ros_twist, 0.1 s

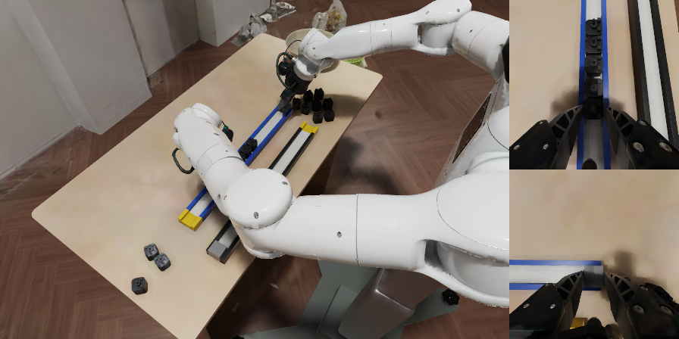R 571 -283 40, 37 3 -93, 7 -100 0, 33. L 540 81 45, 2 -31 -95, -100 -7 0, 31. Camera 117 498 799, 37 -50 -78, -80 -60 0

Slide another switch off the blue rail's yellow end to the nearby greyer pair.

right_twist: {linear: {x: 0.000, y: 0.000, z: 0.000}, angular: {x: 0.00, y: 0.00, z: 0.00}}
right_gripper: {position: 0.019}
left_twist: {linear: {x: -0.010, y: 0.096, z: 0.003}, angular: {x: 0.00, y: 0.00, z: 0.00}}
left_gripper: {position: 0.000}
